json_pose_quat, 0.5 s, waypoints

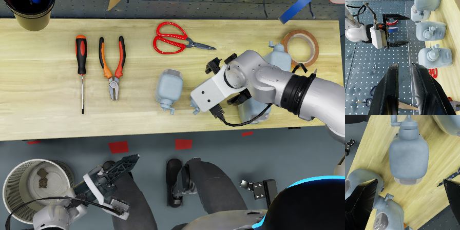R 290 -43 125, -1 0 -100, 81 59 -1, 74. L 130 147 142, 59 -81 0, 0 0 -100, 14. Camera 148 202 876, 10 -18 -98, 0 -98 18
{"right": {"position": [0.290, -0.043, 0.125], "rotation": [0.003, -0.453, -0.891, 0.003], "gripper": 0.074}, "left": {"position": [0.130, 0.147, 0.142], "rotation": [0.220, -0.219, 0.673, -0.672], "gripper": 0.014}}

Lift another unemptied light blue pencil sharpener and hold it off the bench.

{"right": {"position": [0.287, -0.039, 0.035], "rotation": [0.001, -0.445, -0.896, 0.004], "gripper": 0.076}, "left": {"rotation": [0.219, -0.218, 0.673, -0.672], "gripper": 0.015}}
